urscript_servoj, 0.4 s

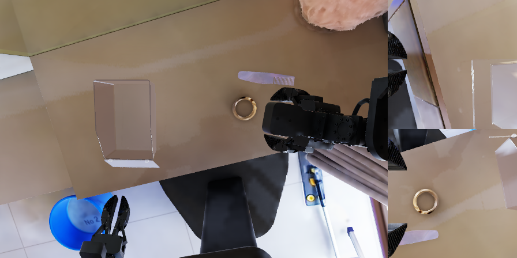R joints -62 -80 97 -148 -62 51 -5, 189 -157 140, 6 40 -92, 93 -35 -9, 71. L joints 57 49 -32 -92 24 -29 25, 18 279 -33, 65 -16 -75, -25 -97 -1, 14. Camera 294 -64 855, -13 10 -99, -21 -98 -8
servoj([-1.0798, -1.3892, 1.6966, -2.5793, -1.0836, 0.8864, -0.0814]) # right
rq_move(82) # right
servoj([0.9996, 0.8468, -0.5603, -1.6129, 0.4173, -0.5110, 0.4342]) # left
rq_move(220) # left

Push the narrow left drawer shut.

rq_move(81) # right
servoj([1.1769, 0.9674, -0.5297, -1.7890, 0.3858, -0.5403, 0.5605]) # left
rq_move(110) # left
